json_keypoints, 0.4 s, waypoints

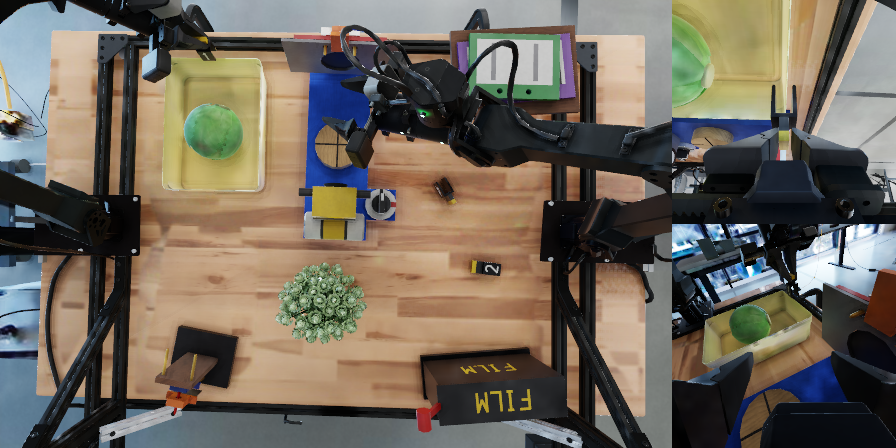R 200 4 158, 31 86 -40, 90 -41 -18, 66. L 313 241 132, -1 -61 -80, 100 1 -2, 8. Camera -14 -5 737, 3 2 -100, 2 -100 -2
{"right": {"points": [162.6, -99.4, 206.1, 161.4, 21.2, 165.1, 238.4, -13.7, 149.9]}, "left": {"points": [313.7, 313.3, 227.4, 326.6, 240.8, 131.6, 298.7, 240.4, 132.2]}}

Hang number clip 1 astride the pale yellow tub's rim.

{"right": {"points": [162.7, -99.6, 205.7, 161.2, 21.2, 164.9, 238.6, -13.9, 149.6]}, "left": {"points": [314.1, 314.8, 226.3, 321.8, 242.7, 130.2, 301.8, 242.6, 130.7]}}
